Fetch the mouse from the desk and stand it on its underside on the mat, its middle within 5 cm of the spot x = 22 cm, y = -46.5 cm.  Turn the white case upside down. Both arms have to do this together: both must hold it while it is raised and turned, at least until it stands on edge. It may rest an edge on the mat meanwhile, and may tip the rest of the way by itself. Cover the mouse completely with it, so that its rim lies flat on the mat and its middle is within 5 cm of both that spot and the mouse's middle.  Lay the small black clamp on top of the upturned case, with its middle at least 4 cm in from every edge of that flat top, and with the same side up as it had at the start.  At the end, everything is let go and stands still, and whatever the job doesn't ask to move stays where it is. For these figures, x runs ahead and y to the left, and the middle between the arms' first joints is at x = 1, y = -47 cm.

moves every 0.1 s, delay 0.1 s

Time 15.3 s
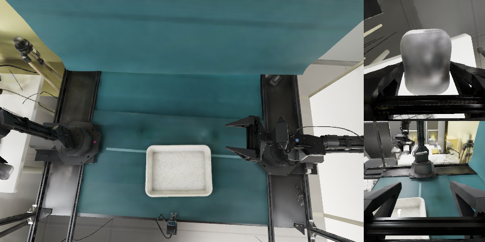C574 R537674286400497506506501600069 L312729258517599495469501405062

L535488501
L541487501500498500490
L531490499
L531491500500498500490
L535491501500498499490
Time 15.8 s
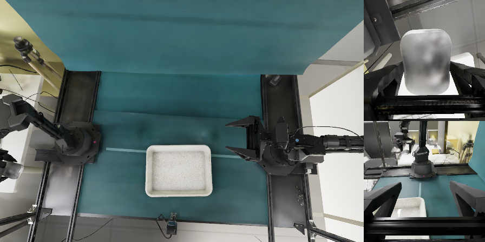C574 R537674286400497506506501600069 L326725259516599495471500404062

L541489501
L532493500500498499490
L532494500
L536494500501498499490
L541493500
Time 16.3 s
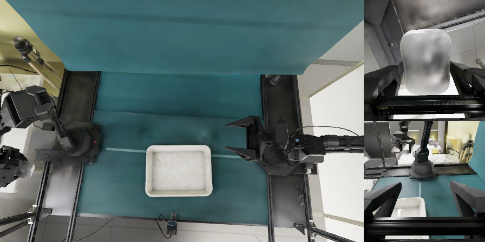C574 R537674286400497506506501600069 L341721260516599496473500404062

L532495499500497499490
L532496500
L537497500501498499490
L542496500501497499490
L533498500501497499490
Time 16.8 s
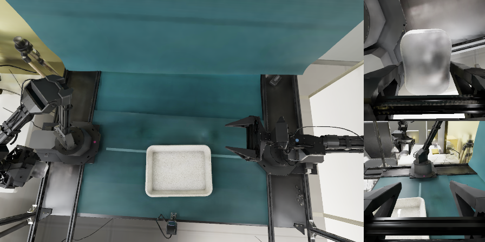C574 R537674286400497506506501600069 L356718260515599495475499403062

L532499500501497498490
L536500500
L542499501501497498490
L533500501501497499490
L533501502501497499490
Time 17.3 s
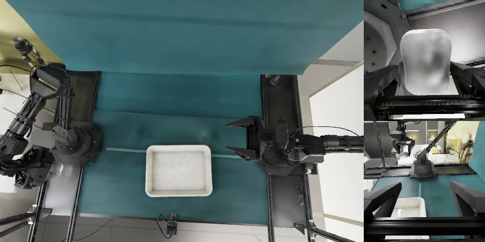C574 R537674286400497506506501600069 L371717260515599495478499402062

L536501502502498499490
L542501503502496499490
L533501502501496499490
L532501504501497499490
L535502505501498499490
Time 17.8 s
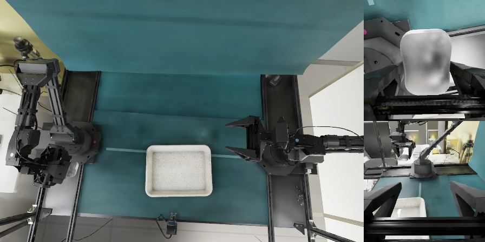C574 R537674286400497506506501600069 L386717261516599495479499402062

L541502507502496499490
L532502506502496500490
L531502507501497501490
L534502509501498501490
L541502512500496500490
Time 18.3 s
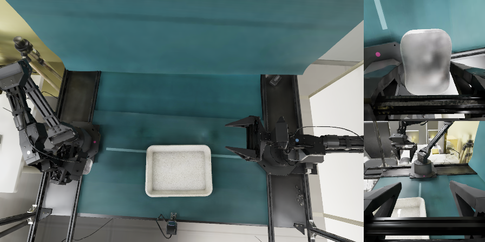C574 R537674286400497506506501600069 L400718265516599496481499402062

L532501509500496500490
L532499509500497500490
L535498511500498500490
L541498516499496500490
L534497512499497499490
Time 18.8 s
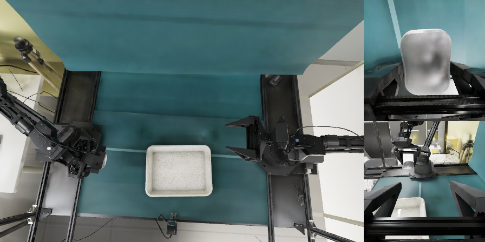C574 R537674286400497506506501600069 L414719271515599498485500401062

L534498513499497499490
L536499515
L541498521499497499490
L533498516499497498490
L532498517499497498490
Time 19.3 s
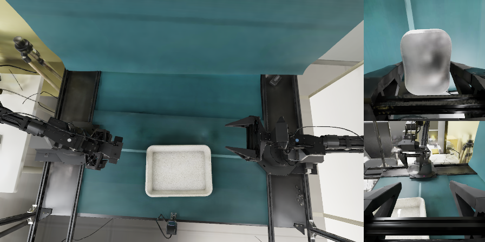C574 R537674286400497506506501600069 L426720279515599498488500401062

L535498520
L540499525499496499490
L533499520500497499490
L532499520500497499490
L535499523
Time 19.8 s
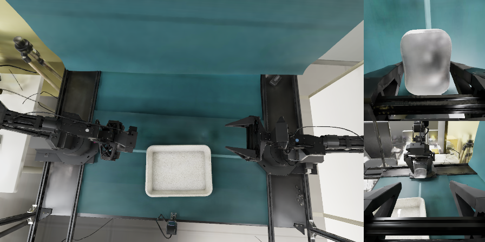C574 R537674286400497506506501600069 L438720287515599498490500401062

L539499528499497498490
L532498523499497498490
L531498522499498498490
L534499525500498498490
L538500530500497498490
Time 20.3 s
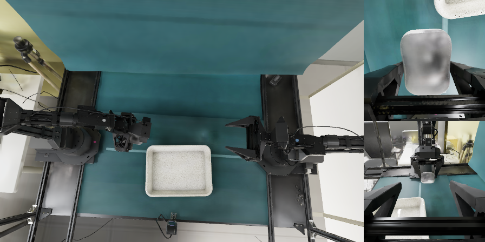C574 R537674286400497506506501600069 L450721297514599498492499400062

L531499524500497498490
L531499525500498497490
L534499527500498497490
L537500532500497498490
L530499526500498498490
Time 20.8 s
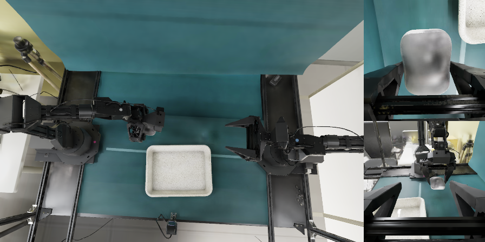C574 R537674286400497506506501600069 L462723307515599499496499400062

L529500526500498498490
L532500528500498497490
L534500533500498497490
L527499527500498498490
L528500527500497498490
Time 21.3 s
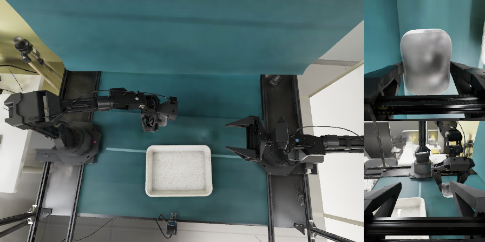C574 R537674286400497506506501600069 L473725317514599499498499400062

L531501529500498497490
L534503533500498497490
L527501528500498497490
L526504527500498497490
L528508528501498497490
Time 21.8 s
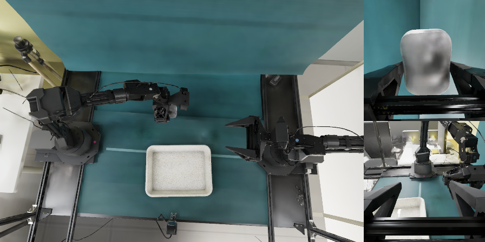C574 R537674286400497506506501600069 L483728327514599498500498400062

L531512532501498497490
L524507526501498497490
L519511522501499497490
L517515518
L516517516501500497490
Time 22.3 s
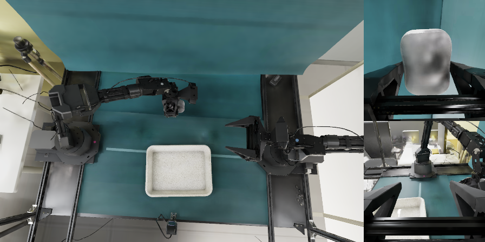C574 R537674286400497506506501600069 L491737335514599499502498400062

L514512515501499497490
L513509514501499496490
L512505513501500496490
L510503511501500496490
L508501510501499496490
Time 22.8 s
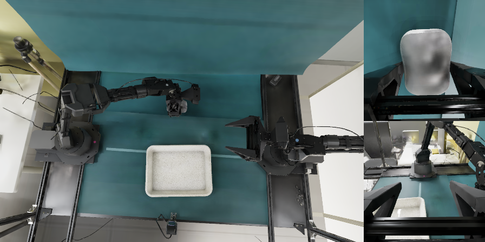C574 R537674286400497506506501600069 L494744338513599499502498400062

L508500509501499496490
L507500508501500497490
L507501507501500497490
L507500507501499497490
L507497508501499496490
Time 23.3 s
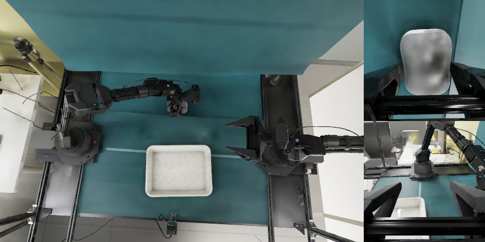C574 R537674286400497506506501600069 L494748338514599499502498400062

L506495507501499497490
L506493506501499497490
L505493507501499497490
L505493507501499497490
L506492507501499497490
L505493506501500497490
L504496503
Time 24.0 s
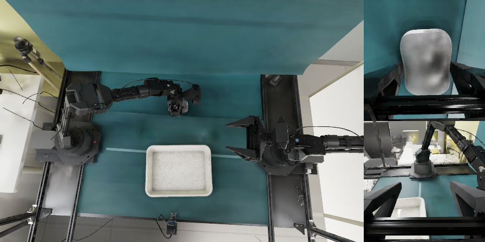C574 R537674286400497506506501600069 L495747340515599499502499400062

L503497501
L502497501
L501498500
L501498500
L500498500
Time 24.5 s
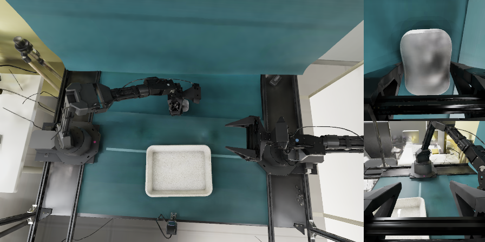C574 R537674286400497506506501600069 L496747340516599500502499400062

L500498500
L500498500
L500498500
hold
R494510503500501493500 L500502500
R488520507500502487500 L500505500
R484527511500503482500 L500506500
R483528512500504479500 L499507499
R484529513500504478500 L498507499499500501514
R486529512499503478500 L497507499499500501508
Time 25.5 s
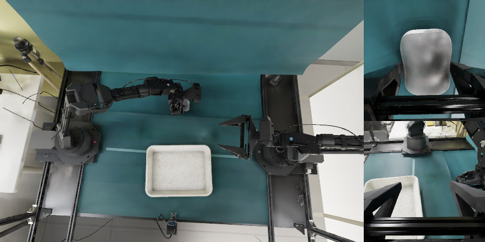C574 R531687290404525510510499599069 L497747340518598500502500400062

R489529512498503479495 L497496499499499502506
R491529512498503479495 L496485499
R493525511497502481495 L497471499
R495521508497502484500 L500460500
R496516506497502486500 L501455501
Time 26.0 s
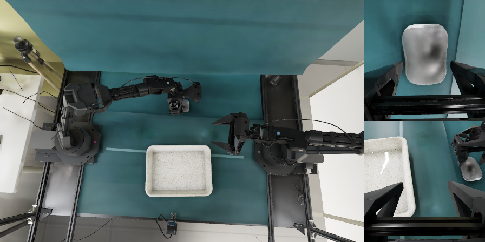C574 R529702295418556513514498599063 L496740340516599499502499400068

R496517505497501486500 L494463488
R497517505496500485500 L487473476
R498515505497500487500 L484482470
R498514502496500488494 L482493463497501499500
R497513500495499488494 L480498460495501497500
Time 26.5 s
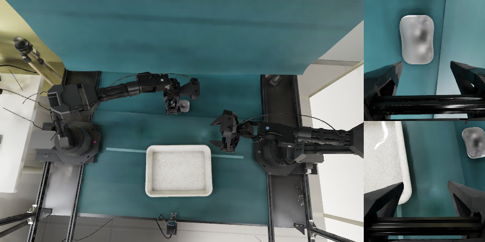C574 R529712297433574509514500599060 L492727333518598499502499400068

R498514499495498488500 L479502460494499496500
R497512497493497489500 L479503459493499495494
R495510494492496490500 L478505457493499496494
R493509493491495490500 L478507457493499496500
R492510490490494492491 L478508457493500496491
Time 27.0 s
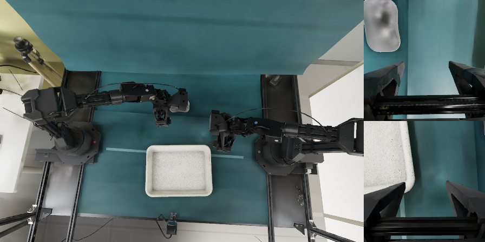C574 R529721295450586497508508599057 L483726317527596491503490401063

R490509488488494494491 L477510457493500496491
R490509487488494495495 L477509458493500496495
R490512489490495497491 L477511459493500496491
R491514491492496499491 L479513462493500497491
R492513494494497499495 L481514467494500498495
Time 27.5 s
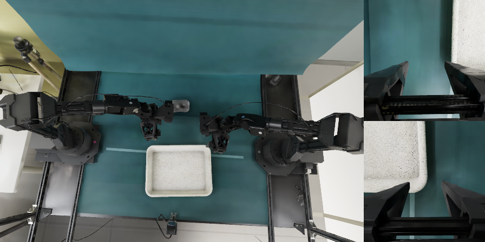C574 R526729291459589479500523597041 L475726301537591483503480402047

R493509496495499500500 L483513472495500499500
R494503497497499501500 L488512481496500501500
R495498499 L489514485497500501494
R496495500 L490516486497500501494
R496494501 L490516485497501501500
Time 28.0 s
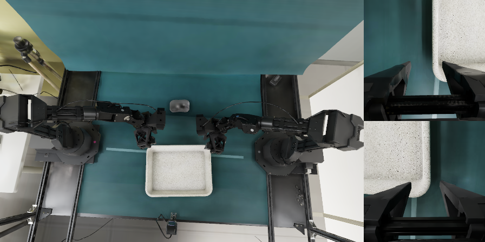C574 R525733289461588474498527596040 L471728294541589479503476403042

R496494500 L490515487497501502500
R496494500 L490515488498501502500
R497495500 L491515489498500502500
R497495500 L491514489498500502500
R498496500 L491514489498501502500
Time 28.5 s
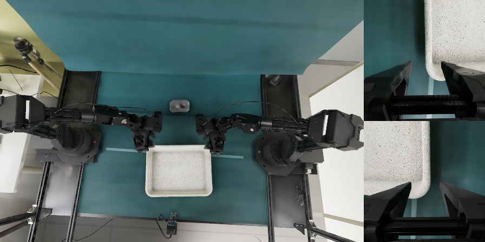C574 R525732290460588474498527596040 L469730291543587477503473404041

R499497500 L492513491498501503500
R500498499 L493512493498501503500
L493511495499501503500
L493512495499501504500
L493511496499501504500
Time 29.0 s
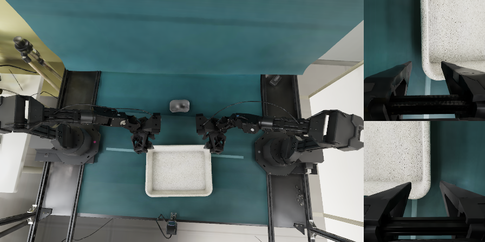C574 R524732290460588474498527596040 L469731289544587476503472404041

L494510496499501504500
L495510496499501503500
L496509497
L497506498
L499503500
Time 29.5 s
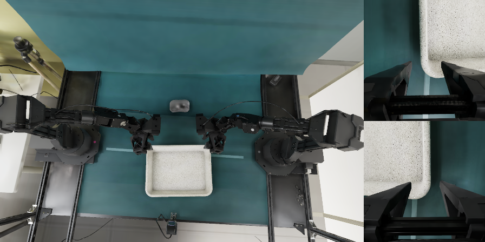C574 R524731290459588474498527596040 L467733288541588475502471404041

hold
hold
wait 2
R496511497 L505511498
R493520495 L509519495
R492526492 L510522494
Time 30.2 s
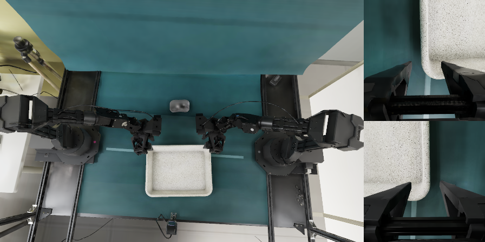C574 R523733290458587475499527596040 L468737288541588475502471404041

R496522491 L508516495
R498520492 L507513496
R499519493 L507511497
R499517493 L507510497
R500515493 L507507497
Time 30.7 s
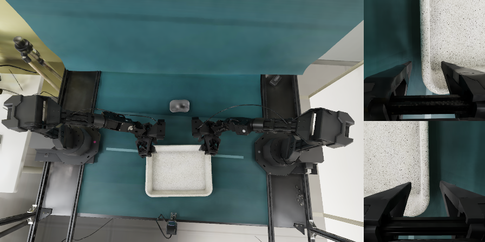C574 R520740288458587475499527596040 L471744286540588475503471404041

R500513493 L506505498
R500513494 L507504498
R500513494 L507503498
R499512494 L508503498
R500510495 L507501498
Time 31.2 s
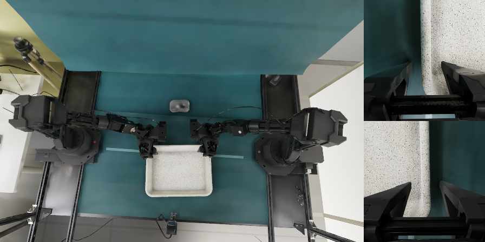C574 R518743287458587475499527596040 L472747285539588475503471404041

R501506496 L506499499
R501505496 L505498499
R501504497 L504498499
R501504497 L504498500
R501504497 L504498500
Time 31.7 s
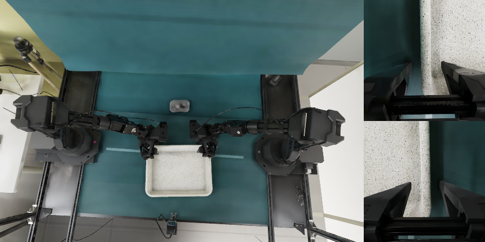C574 R518744287458587475499527596040 L472747285540588475503471404041

R501503497 L503498500
R501501498 L502498500
L502498500
hold
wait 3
R500501500500501500460 L500499500500500500460
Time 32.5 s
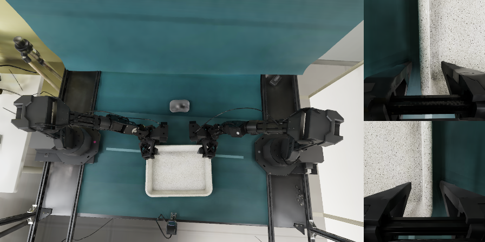C574 R519745286459588474498527596040 L473747285541588475502472404041

R500501500500501500460 L500499500500500500460
R500500500500501500475 L500499500500500500475
R501500500500500500492 L500499501500499500493
R501500500500500500492 L501500501501500500493
R501500500500500500492 L501499501501500500493
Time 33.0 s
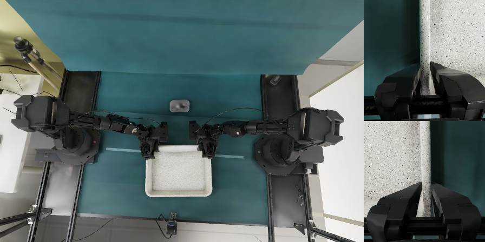C574 R518745286459588475499527596009 L473747285540588475504471404008

hold
hold
hold
hold
R501487499502500500492 L500486501502501499493
